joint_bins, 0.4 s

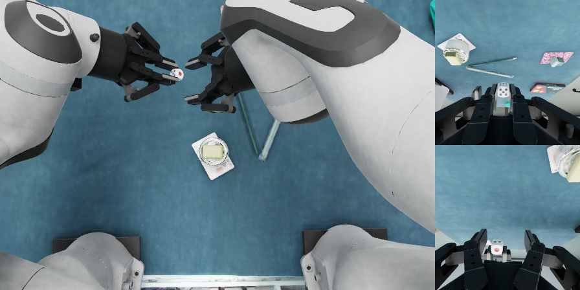R joints -6 -7 38 -155 89 141 1, 336 47 151, 2 69 -72, -100 3 0, 53. L joints -22 -12 17 -159 -61 131 -89, 350 94 167, -1 -71 -70, 100 -2 0, 16. Camera 122 37 869, 14 -4 -99, -3 -100 4

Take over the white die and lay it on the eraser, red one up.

128 127 128 128 128 128 128 158 128 128 128 128 128 128 128 0
